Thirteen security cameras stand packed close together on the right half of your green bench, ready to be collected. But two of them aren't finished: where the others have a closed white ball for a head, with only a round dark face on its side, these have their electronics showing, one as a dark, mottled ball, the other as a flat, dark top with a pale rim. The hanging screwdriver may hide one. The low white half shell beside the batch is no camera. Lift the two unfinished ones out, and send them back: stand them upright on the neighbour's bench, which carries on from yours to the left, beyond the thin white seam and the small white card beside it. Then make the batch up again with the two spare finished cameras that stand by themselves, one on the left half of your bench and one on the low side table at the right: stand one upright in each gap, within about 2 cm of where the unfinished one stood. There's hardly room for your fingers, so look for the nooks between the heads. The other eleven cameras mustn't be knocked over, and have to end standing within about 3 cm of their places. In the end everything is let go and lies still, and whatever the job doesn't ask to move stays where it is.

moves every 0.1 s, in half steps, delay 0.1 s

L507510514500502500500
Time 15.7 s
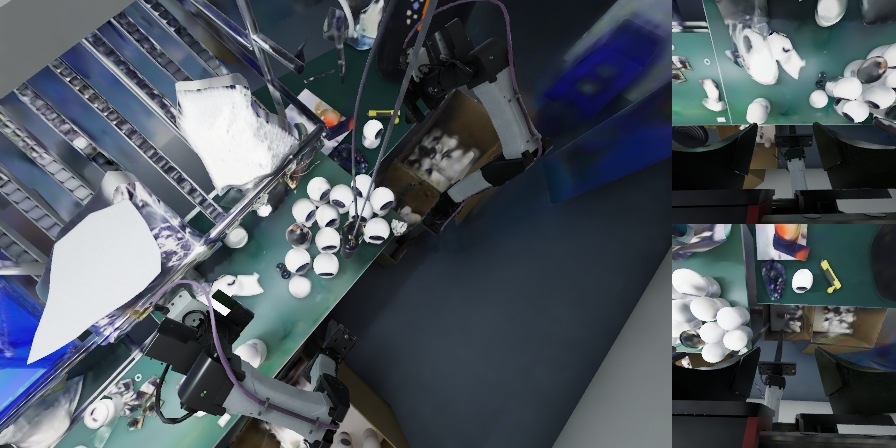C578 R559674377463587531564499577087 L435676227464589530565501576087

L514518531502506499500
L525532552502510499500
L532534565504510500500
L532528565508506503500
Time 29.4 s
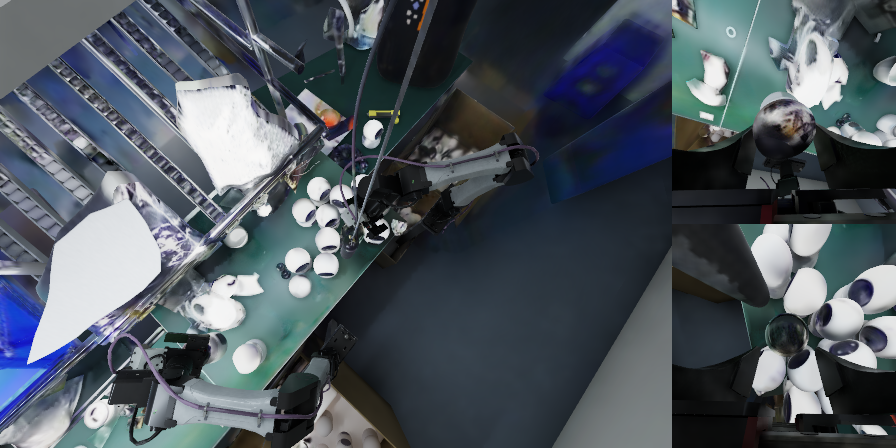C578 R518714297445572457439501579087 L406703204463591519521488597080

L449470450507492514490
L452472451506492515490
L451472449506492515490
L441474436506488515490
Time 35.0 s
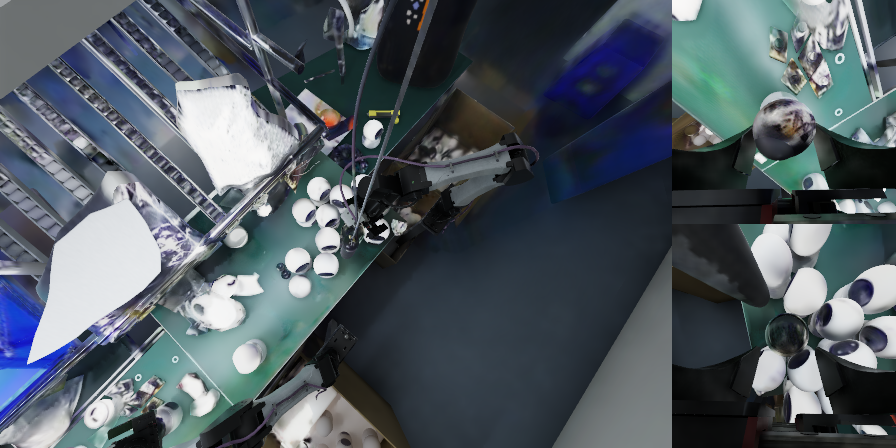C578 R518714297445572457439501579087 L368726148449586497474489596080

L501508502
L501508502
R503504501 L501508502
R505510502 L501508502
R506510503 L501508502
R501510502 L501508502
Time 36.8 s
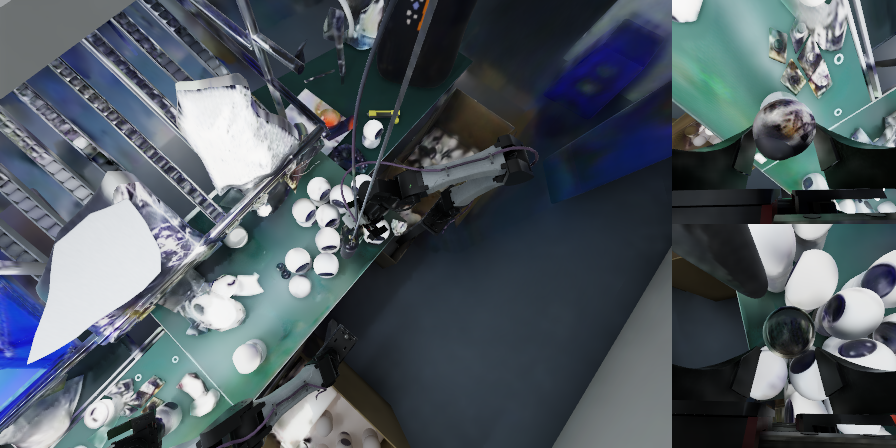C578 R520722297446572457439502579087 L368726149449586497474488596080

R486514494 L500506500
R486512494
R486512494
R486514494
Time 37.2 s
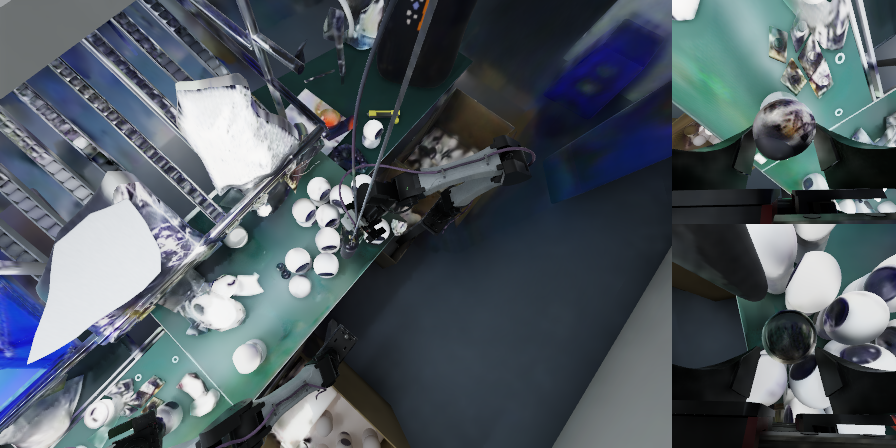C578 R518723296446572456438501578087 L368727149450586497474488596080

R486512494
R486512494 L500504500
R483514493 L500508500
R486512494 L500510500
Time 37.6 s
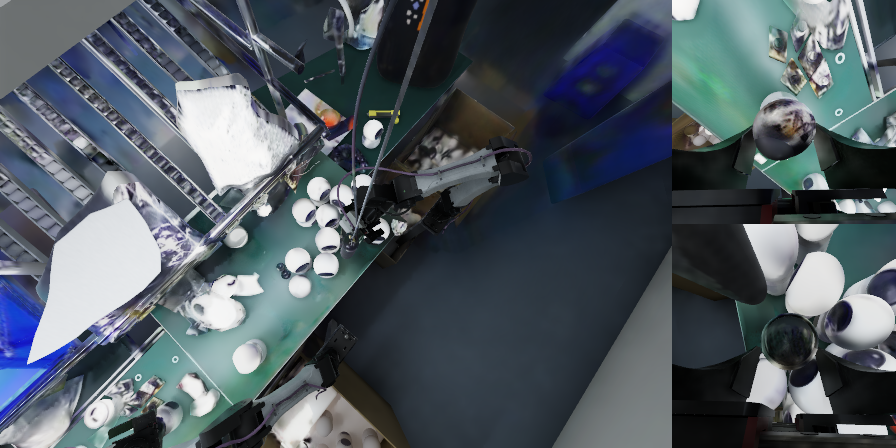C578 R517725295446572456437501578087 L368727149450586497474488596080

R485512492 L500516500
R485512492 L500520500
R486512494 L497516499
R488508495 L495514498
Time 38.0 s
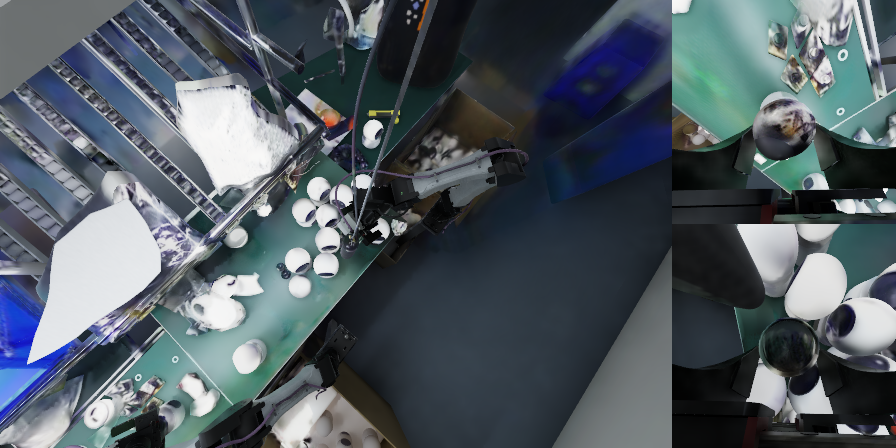C578 R516727294446572456438500578087 L369729149451587498474488596080

R492504497 L492514497
R492502497 L495518498
R494502497 L495518498
R493502499 L495514498
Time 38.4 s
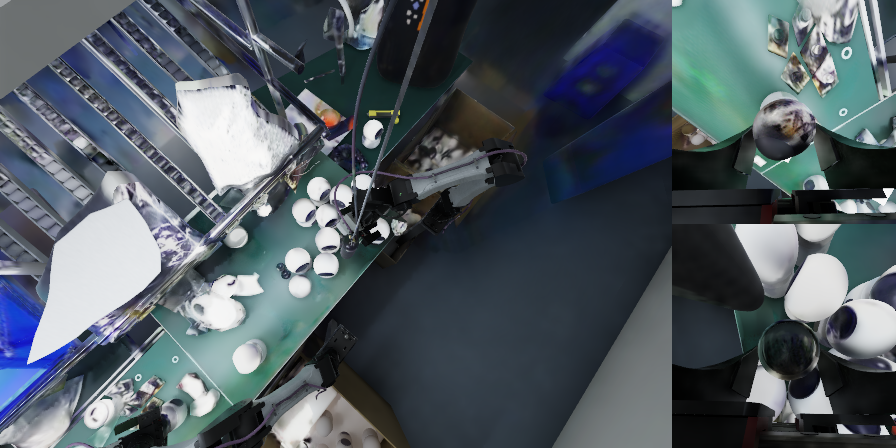C578 R515727294446572456438501578087 L370731149452588498474488596080

R495502498 L495512498498500505490
R500500500500500500500 L500500500500500500490
R500500500
hold
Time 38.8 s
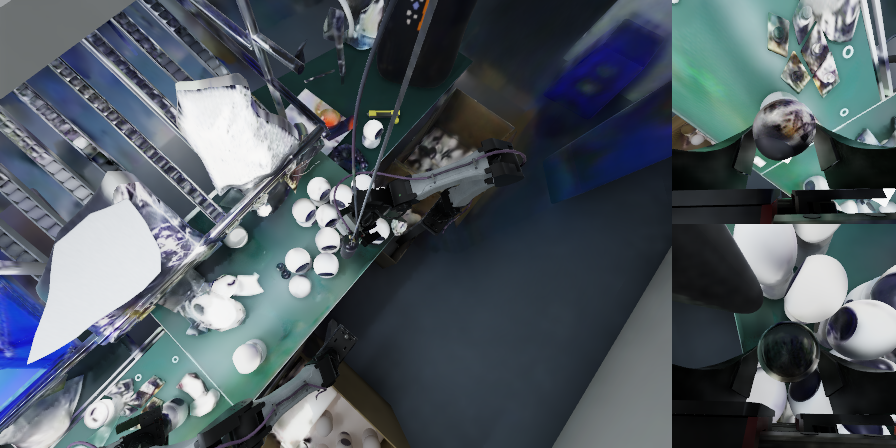C578 R515728293446572456438501579087 L370732149452587498474488596080

hold
R500500500500500500470 L500500500500500500514
R500500500500500500470 L500500500500500500508
R502500499499498498477 L500500500500500500507
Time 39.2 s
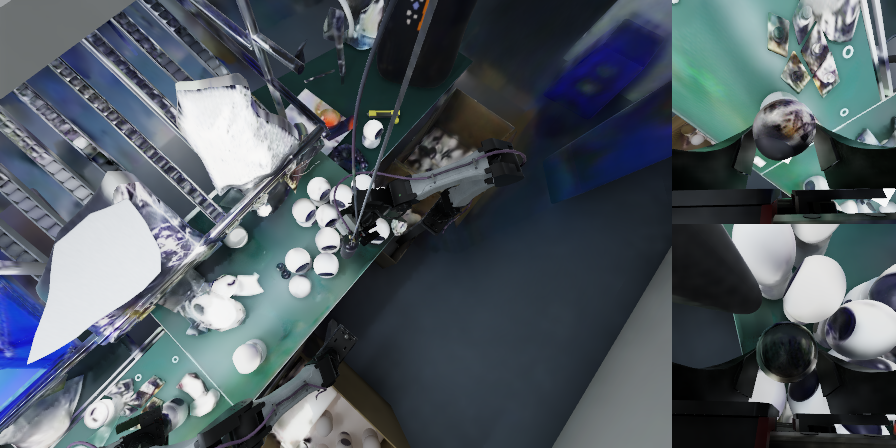C578 R515728293445572457439500579081 L370732149452587498474488596083

R502500499499498498477
R502500499500498500476
hold
R502490499 L501488497
R502478499 L501476497
R501454497 L502460495
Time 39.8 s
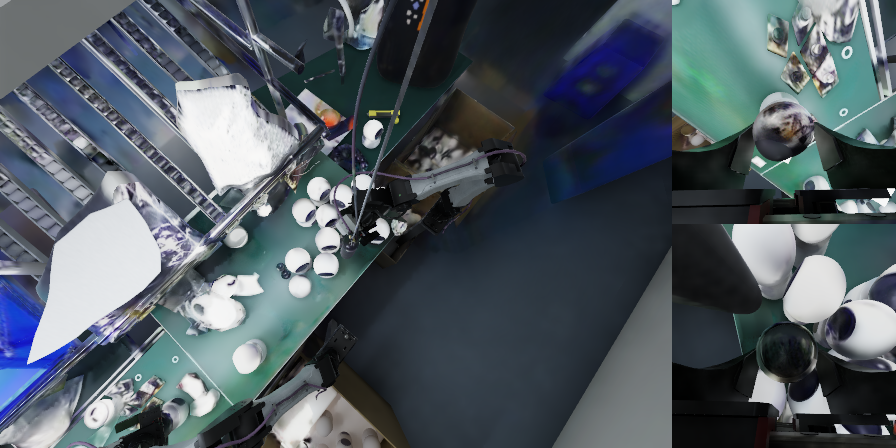C578 R515728293445572457439500579081 L369731149451587498474488596086

R500432496 L508452494
R495410494 L515444494502500495500
R490396494498500505490 L522440495504500491500
R492390493497500508490 L538446516504506486500
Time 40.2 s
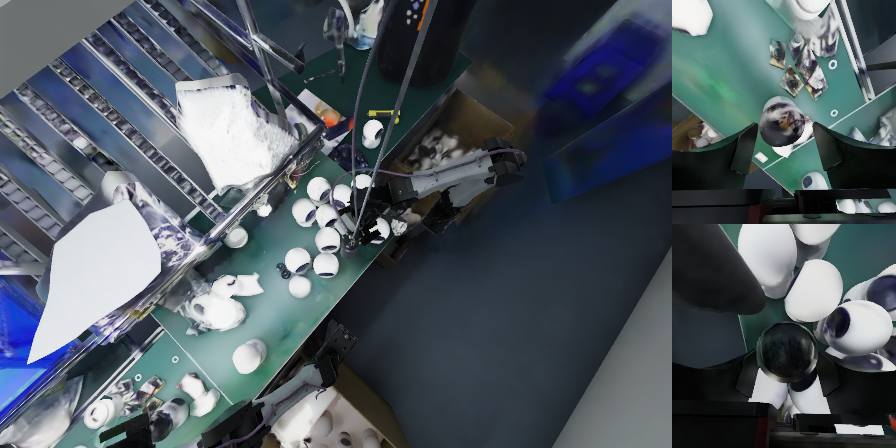C578 R515721293448574457438502579081 L366718148447584496476489596086

R495390494497500508490 L552458538507512483500
R500398496499500507490 L570474560507520478500
R503404496499500507490 L573468575507526478500
R503412496497500508490 L571452584503530485500
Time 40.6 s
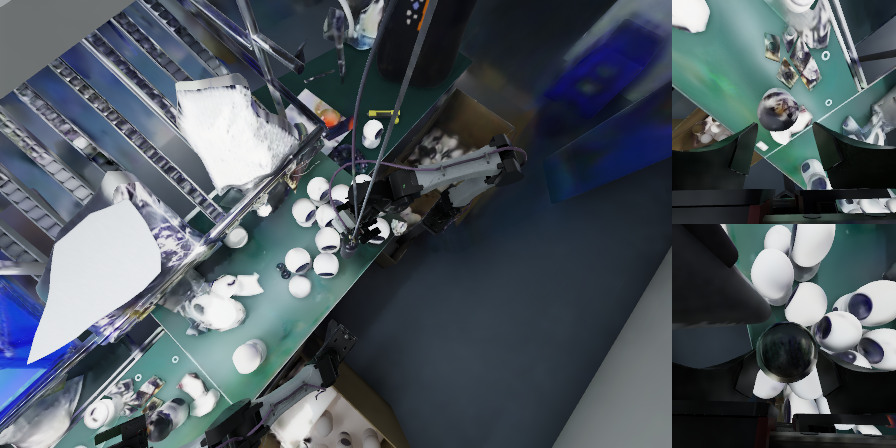C578 R513710292448574457438502578081 L371716152453588502481488598086

R508412498497502508490 L571440583502528487500
R512408498496502509490 L569436570501526488500
R536402495492504511490 L555448544500516491500
R557398493490506515490 L544462524501508493500
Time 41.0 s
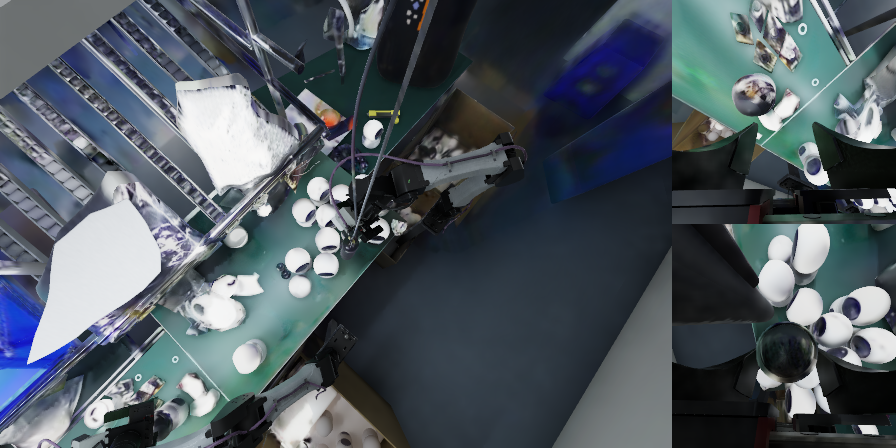C578 R514704292449575457438503579081 L376711162458590508493488599086

R568400491486506516490 L533466512
R571406481486508516490 L526464507
R574426473487512514490 L522462507
R569448468489512508490 L522462507
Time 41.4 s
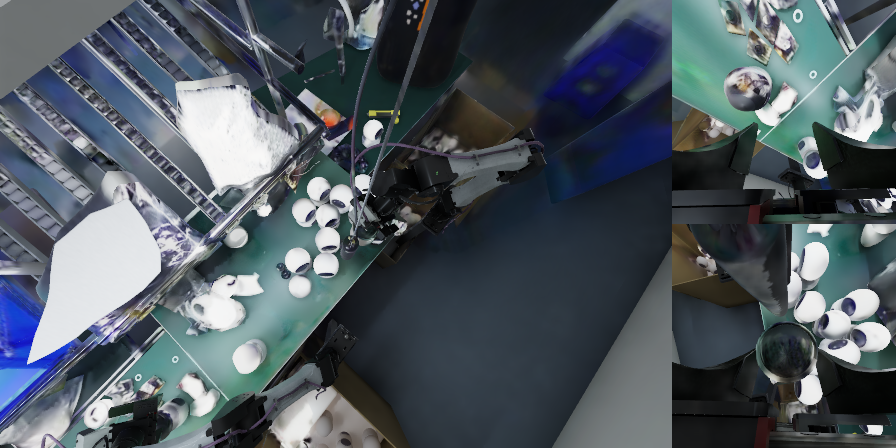C578 R523692289444569454439504579081 L378711164461592509495488599086

R555462455490518507490 L517464507
R537464446494524510490 L511470503
R524468447495526512490 L505484502
R502470444495530512490
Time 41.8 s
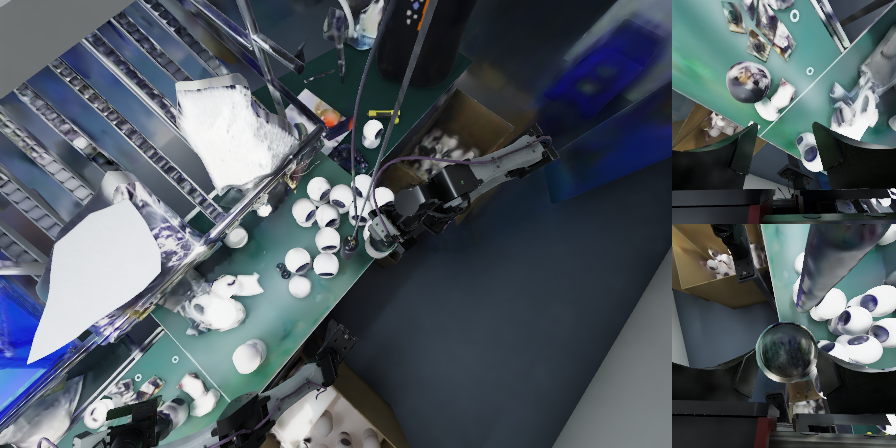C578 R534690279445569453440506580081 L381706164459591509495488599086

R480472445496534514490 L500510500
R466472432497534515490 L497510499
R460464449493530517490 L497510499
R449454446491530521490 L497510499
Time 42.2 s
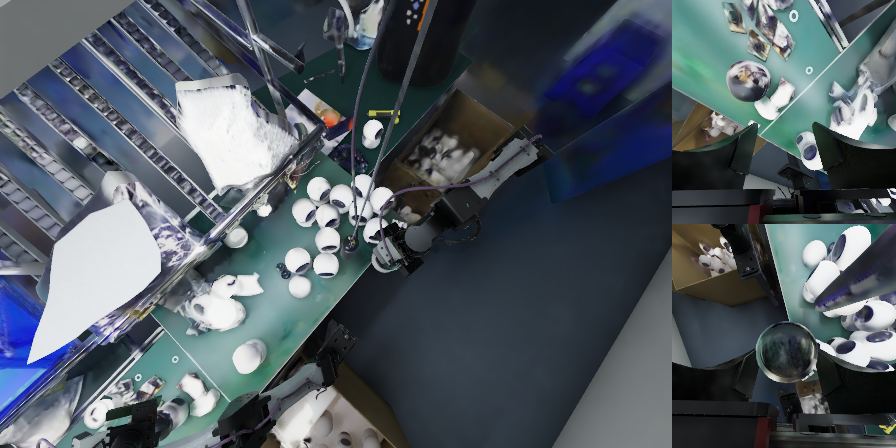C578 R537695266445574462446503584081 L381705165459591509495488599086

R441450443489530522490 L497510499
R434454426489530522490 L497510499
R448458439488522520490 L497510499
R443462447488522520490 L497510499
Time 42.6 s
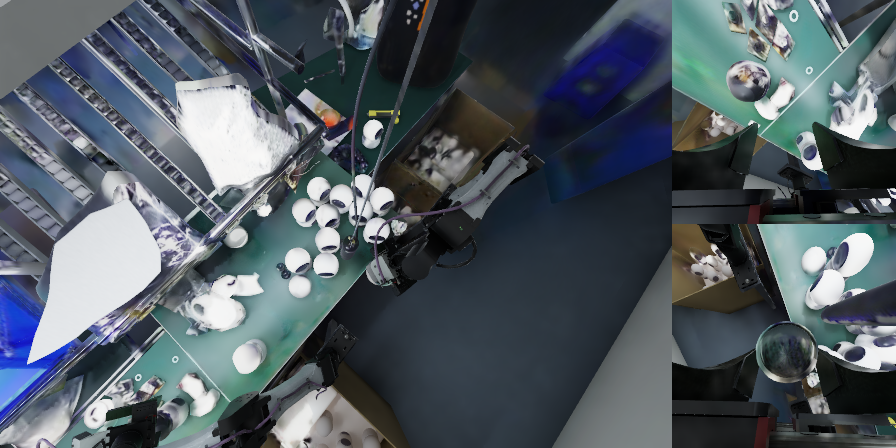C578 R533696258441574468453500588081 L381705165459591509495488599086

R432460448488524520490 L497510499
R420464434488524520490 L497510499
R435464446489520517490 L497508499
R433470454489520517490 L497508499
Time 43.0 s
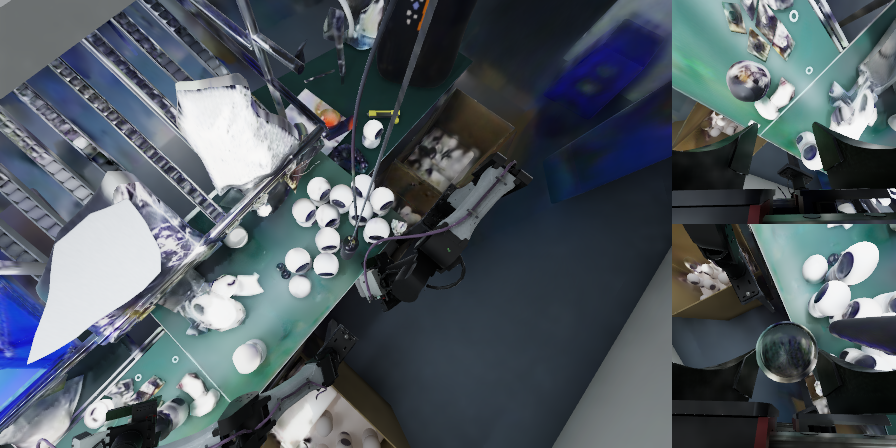C578 R525700248439575474460499591081 L381705165459591509495488599086

R426468458489520517490 L497508499
R411472452489522517490 L497508499
R427472464490518515490 L497508499
R422478476491520514490
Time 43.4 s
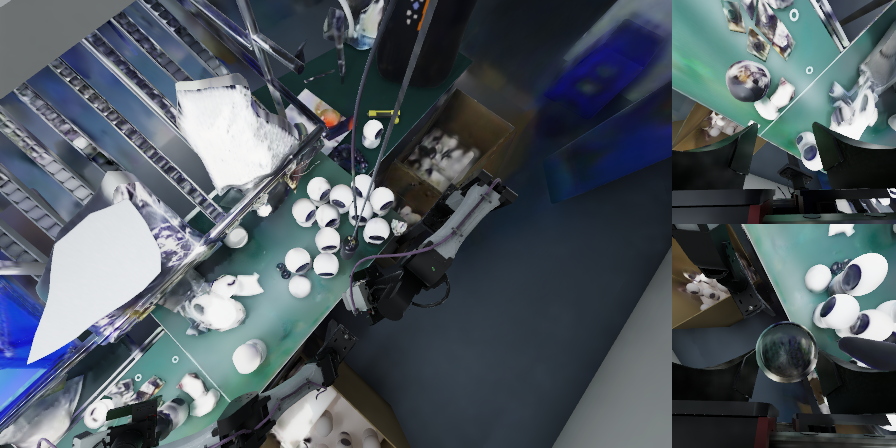C578 R518703242438574476464499593081 L381706165460591509495488599086

R415478479491520514490
R398480481491524514490
R417482496495520512490
R420490506498522510490
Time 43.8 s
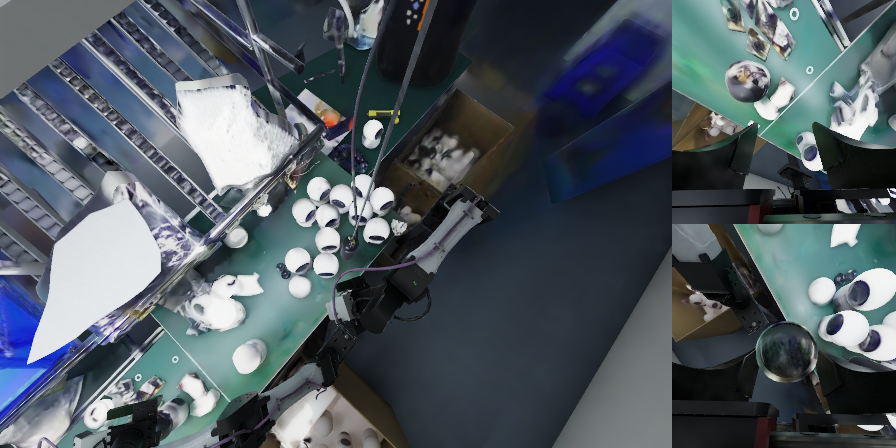C578 R507707235436574478469501595081 L381706165460591509495488599086

R419492509500522509490
R403494504500524509490
R422492511500520509490
R430504521501520506490
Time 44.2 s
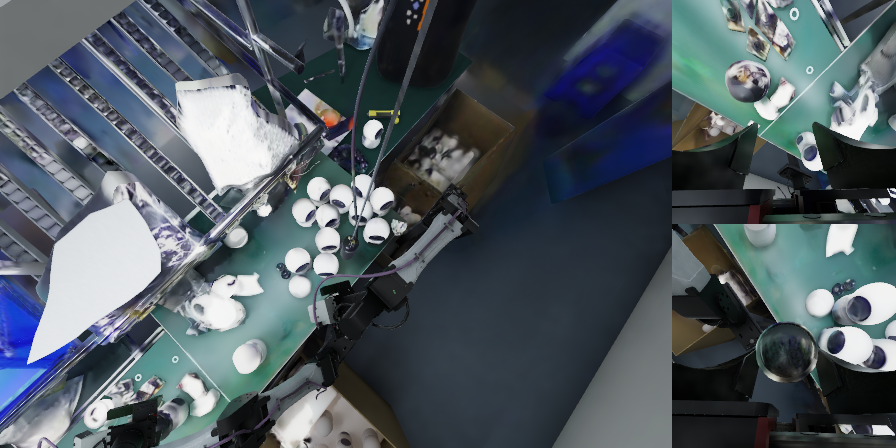C578 R497710233435574482474501597081 L381706165460591509495488599086

R439506525503520505490
R437498517500518509490
R451504519500516509490
R469508523502512508490
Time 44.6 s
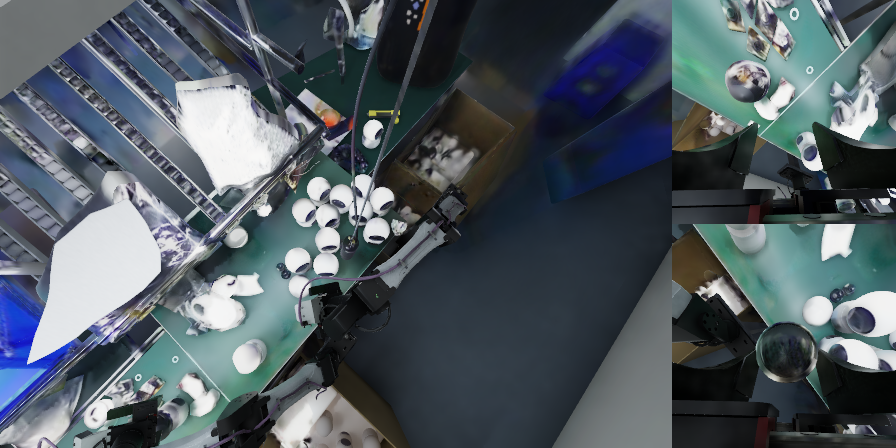C578 R490716233435575486479500598081 L381706165460591509495488599086

R476506519500512509490
R477502517499510512490
R473492512496510514490
R468478508493510517490
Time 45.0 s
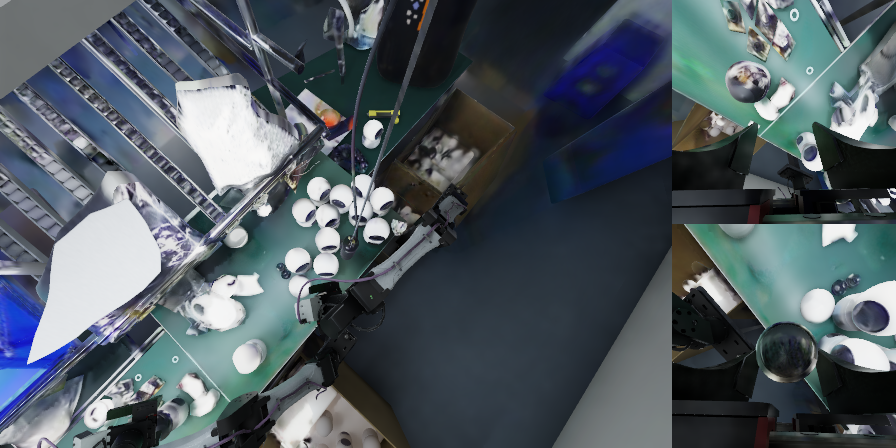C578 R491723235438578489480498598081 L381706164460591509495488599086

R465470507492510520490
R466470509492510520490
R469468510493510517490
R469464510493510517490
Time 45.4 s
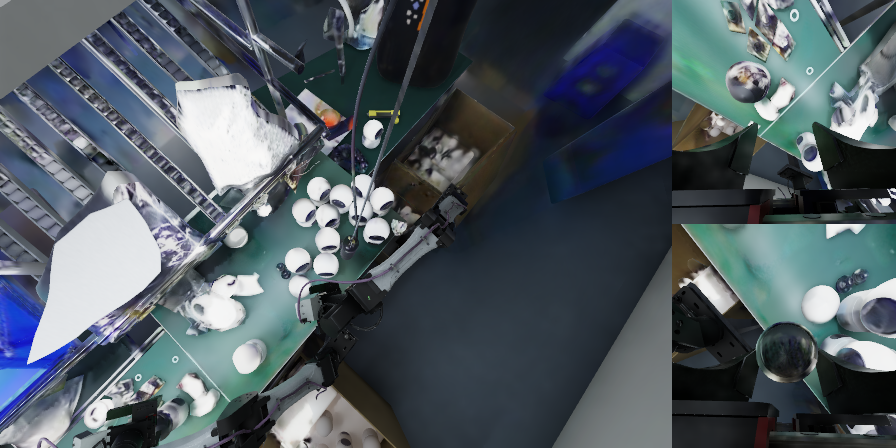C578 R490727234438578489480498598081 L381706164460591509495488599086

R472462510493510517490
R473462512495510516490
R475462513494510514490
R479462516496510514490
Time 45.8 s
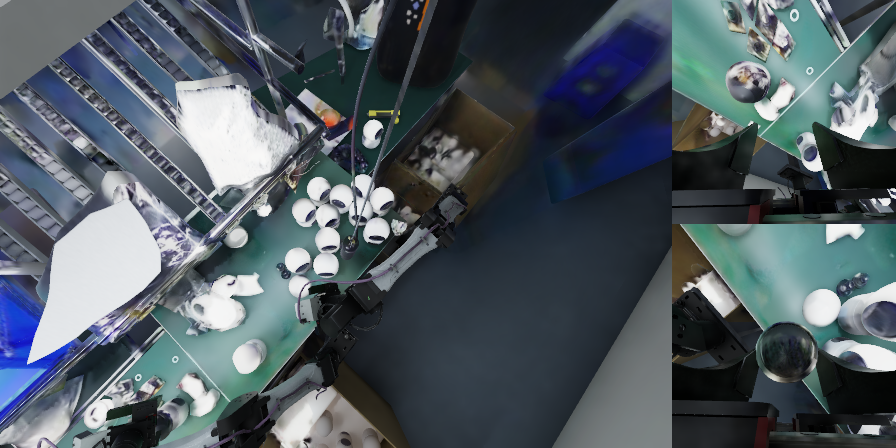C578 R489728234436576488480499598081 L381706164460591509495488599086

R479462516496510514490
R480462517498508513490
R482462516497508511490
R483462516497508511490
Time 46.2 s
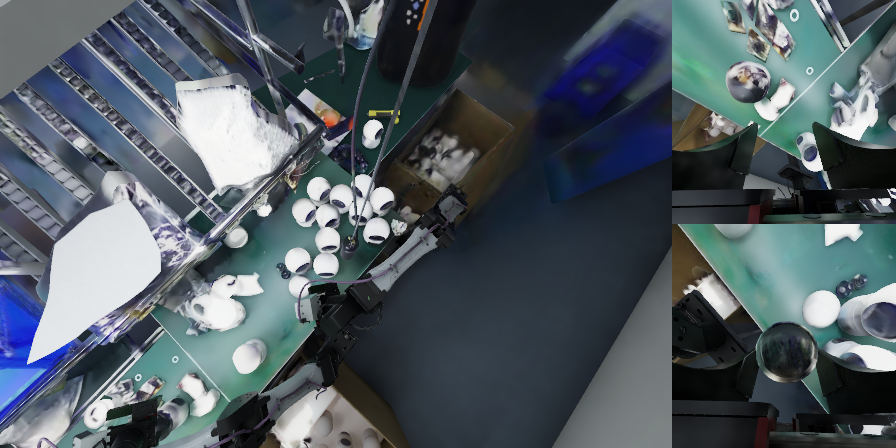C578 R488728234435575489481499598081 L381706164460591509495488599086

R485462515498506510490
R487462509497504508490
R491466500495502507490
R496470493495500507490
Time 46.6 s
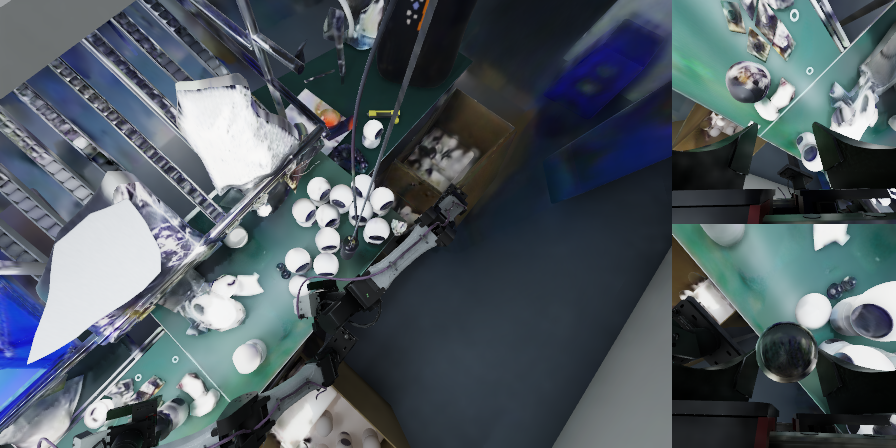C578 R487726237434574491484497599081 L381706164460591509495488599086

R497478490496498505490
R500488491
R500498491
R500502491
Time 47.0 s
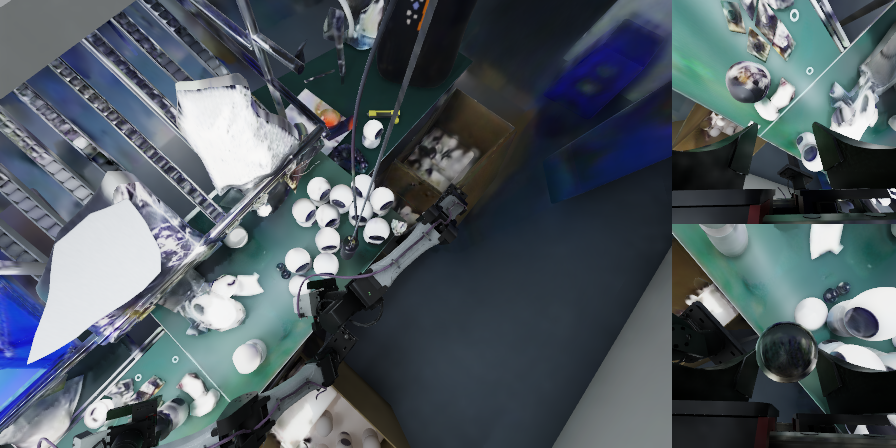C578 R486723237432573491485499599081 L381706164460591509495488599086

R499500494
R499502494
R497502495
R498502496
R498502496
R500504496
R501504497
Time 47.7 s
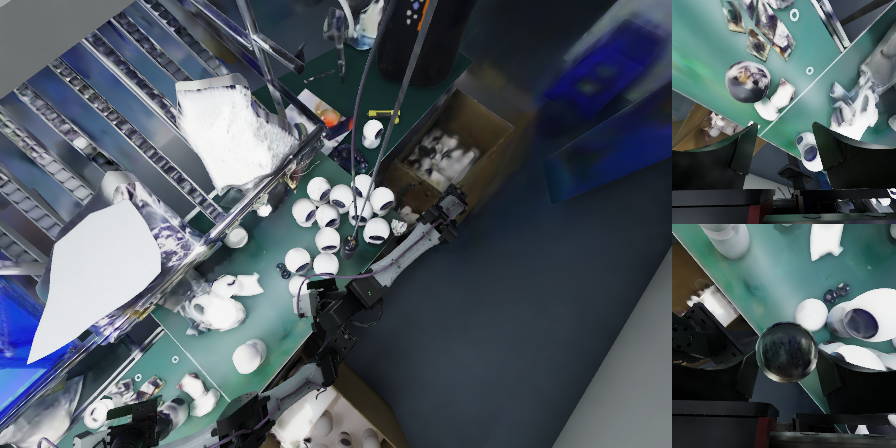C578 R486722236431572490485499599081 L381706164460591509495488599086

R501506497
R502508499
R502508499
R502510499
R502510499
R502514499
R502520499
R502522499
R503528501
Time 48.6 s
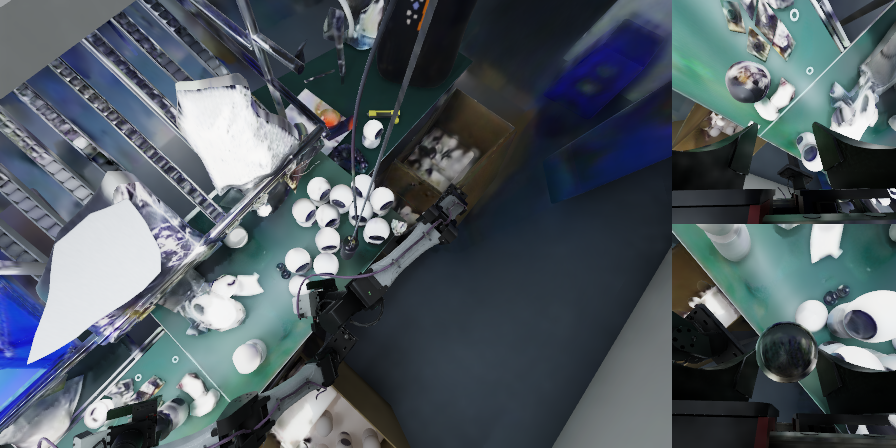C578 R485721236431571489485500599081 L381706164460591509495488599086

R504536503
R506540503503500494490
R509542504503500494490
R508542503503500494490
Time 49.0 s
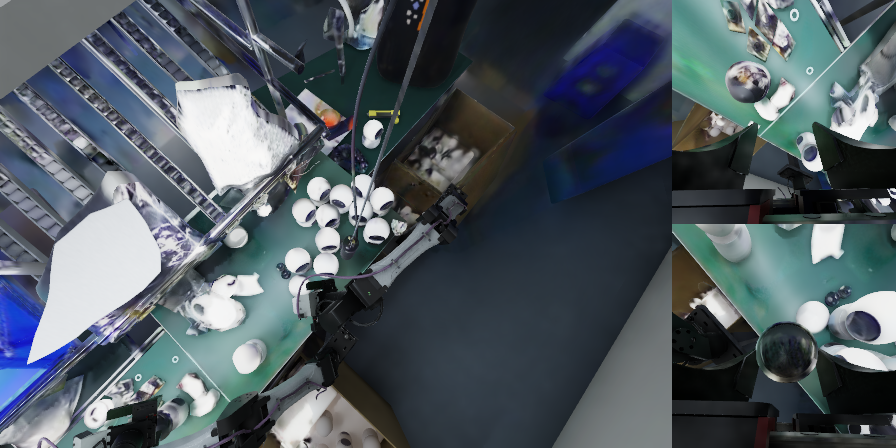C578 R485722236430571489485500599081 L381706164460591509495488599086

R506544503503500494490
R509546504505500493490
R510548506503500494490
R511554508505500493490
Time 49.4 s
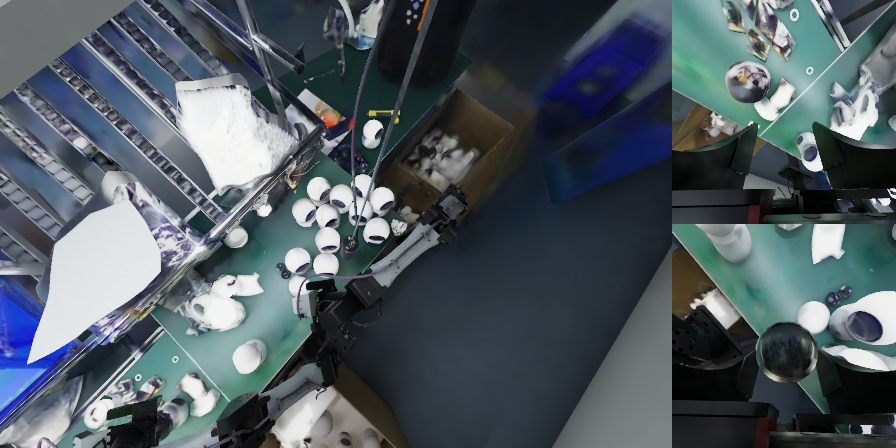C578 R485723236430571489485500599081 L381706164460591509495488599086

R512554510505500493490
R509540504503500494490
R506532503
R506528503
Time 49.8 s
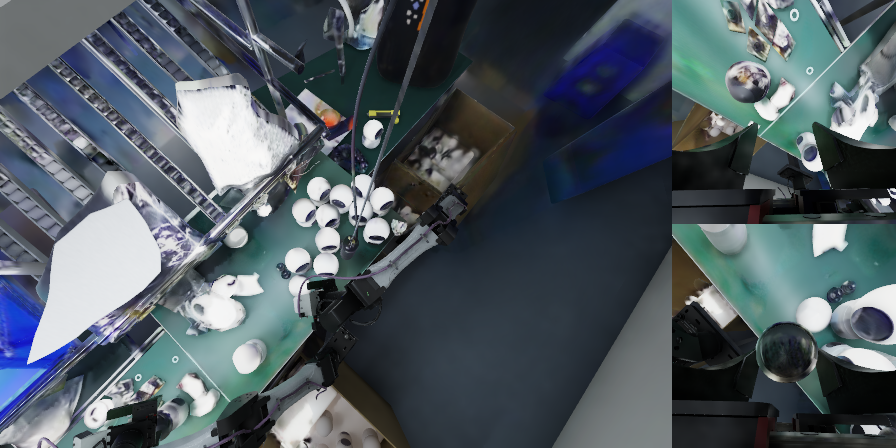C578 R486727236431572490485499599081 L381706164460591509495488599086

R506530503
R507530505
R507530505
R508524503
R505520502
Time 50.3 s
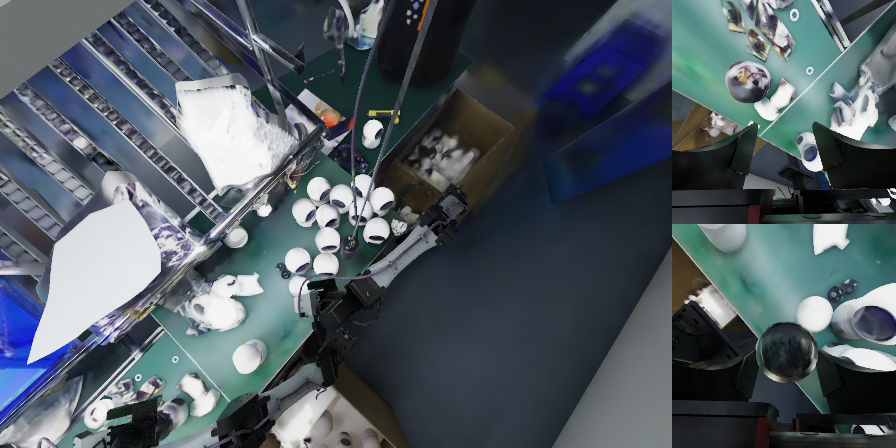C578 R486728236431572490485499599081 L381706164460591509495488599086

R505518502
R506518503
R500500500500500500490
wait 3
R500500500500500500514
R500500500500500500507
R500500500500500500506
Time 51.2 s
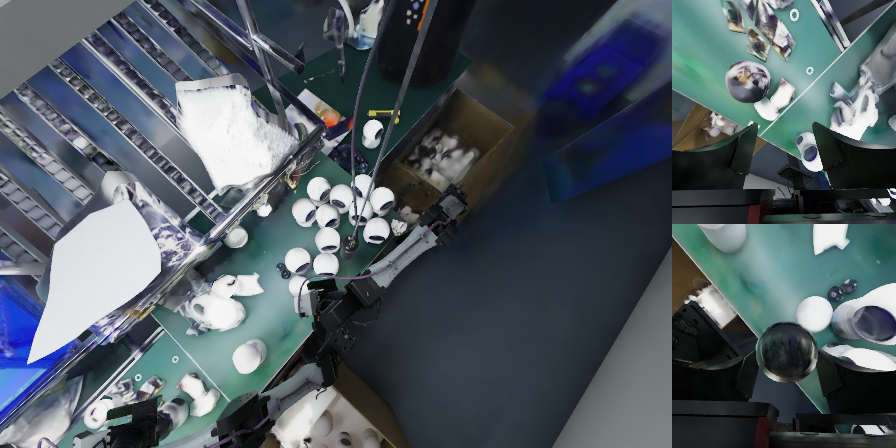C578 R486728236431572490485499599084 L381706164460591509495488599086

hold
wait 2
R503488501 L517500511498504501500
R503478501 L534502521498508501500
R501466502 L556492534495514503500
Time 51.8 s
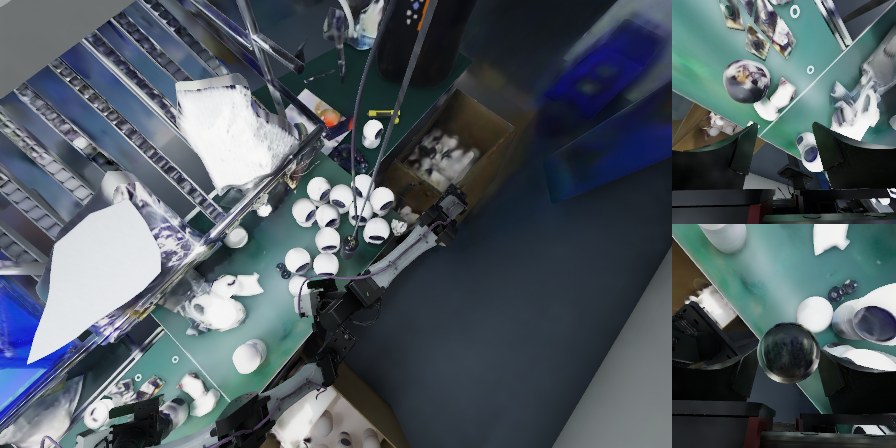C578 R486728236431572490485500599086 L384712166466593511495487599086

R501454502 L561462543491520514500
R501450502 L555446544489522522500
R505454504 L554448542488524524500
R508458507 L554464542489524522500
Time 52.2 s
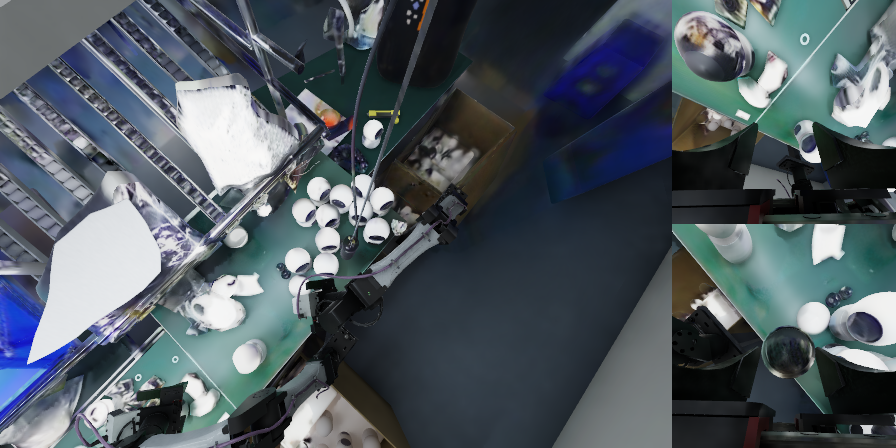C578 R485721235430570488485501599086 L396711173466593512504488599086

R511460508504500495500 L559478544490524516500
R511474508504500495500 L538478530491518514500
R523488513508506494500 L538478530491518514500
R535494520511510494500 L545480533492520515500
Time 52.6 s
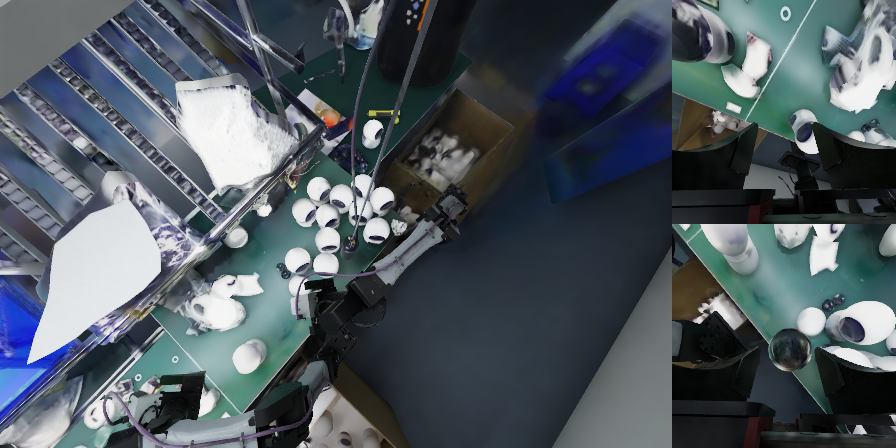C578 R484715235429569488485502599086 L405712179466593513512490599086

R544486520511514499500 L565486543491522514500
R539480518510512502500 L545478530491518514500
R553468528510518506500 L543476530492518515500
R561446538509526513500 L547482529491518514500
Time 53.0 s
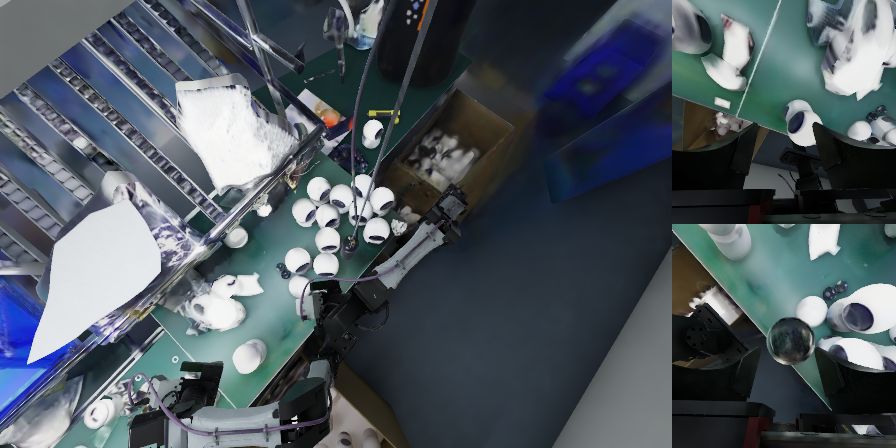C578 R489719235431572493488499599086 L414713185465592515522492597086

R567432546508532519500 L568492539489522510500
R548428536506528520500 L549484529492516511500
R553434545506530520500 L540486520490514512500
R562446558509536518500 L538494516490512512500
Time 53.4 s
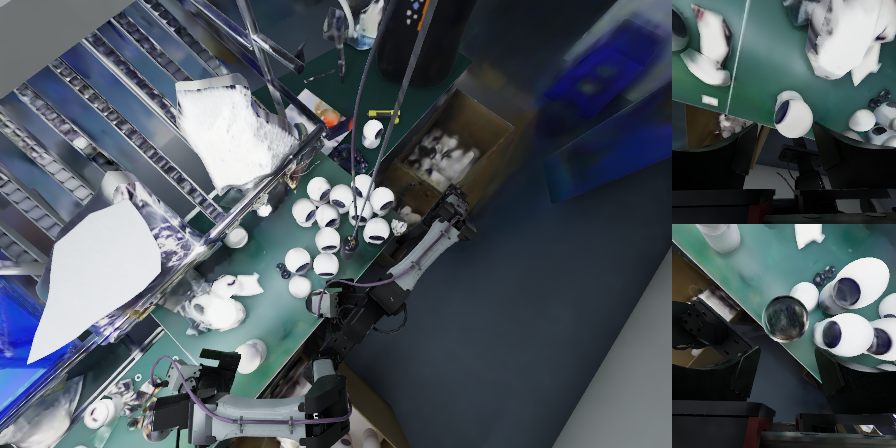C578 R498716238428570501498496600086 L423713192465592518531494595086

R574454567513538516500 L546504519491514509500
R571448567513536516500 L531504511491510509500
R564446570510532515500 L511500499490506512500
R554450573511528512500 L499502494492502511500
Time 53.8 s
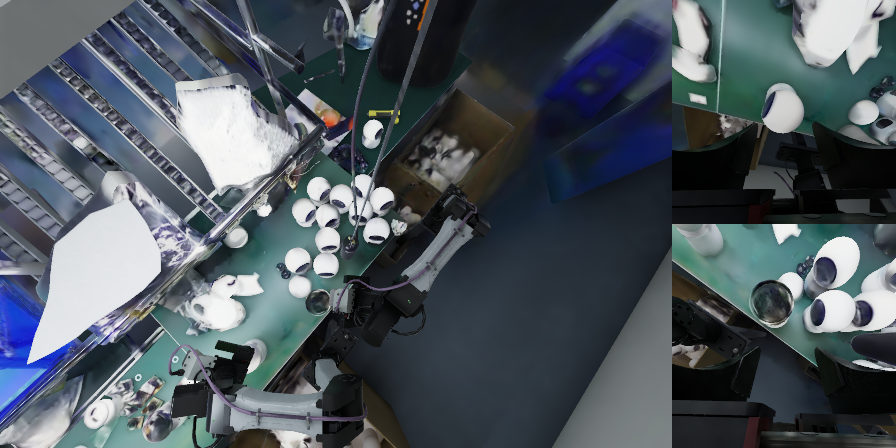C578 R508714242426566513511493599086 L430716196465592519536494593086

R545452569510524511500 L496502493491502509500
R539456561512520510500 L496496493492502511500
R532462549511516508500 L495490494492502511500
R530464548513512507500 L496488493492502511500
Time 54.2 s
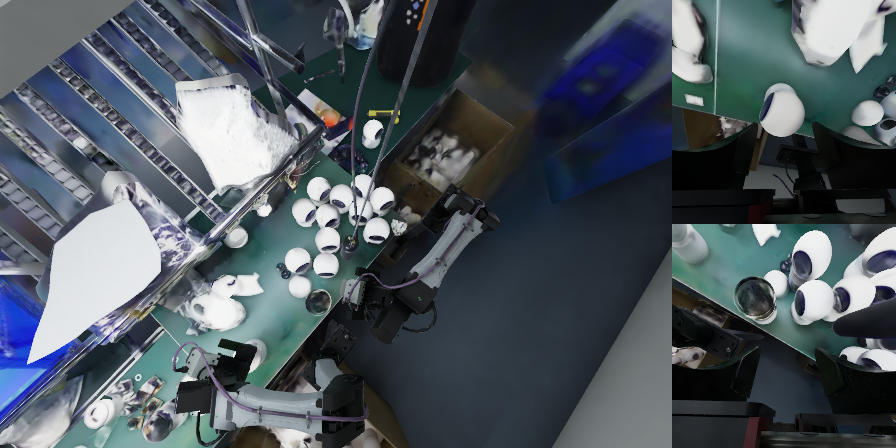C578 R513712247426564520521493598086 L431718196466592519537495593086

R527464547512510505500 L495486491492500511500
R528462549512510505500 L495486491494500510500
R527458547510510506500 L497484490493500508500
R528458549511510508500 L498484492493500508500
